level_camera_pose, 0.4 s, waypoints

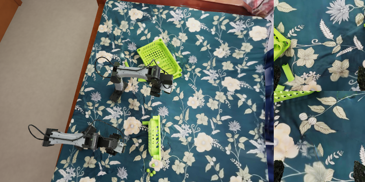R -118 1072 -58, 52 84 -14, -27 1 -96, 83. L 151 1000 311, 21 97 -10, -34 -3 -94, 94. Camera 1265, 0 96 29, 100 0 0
R470768235552584486473501404083 L538750328521597490466497406094

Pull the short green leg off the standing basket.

R482776249565574486479501402073 L535758322508600496481497402087
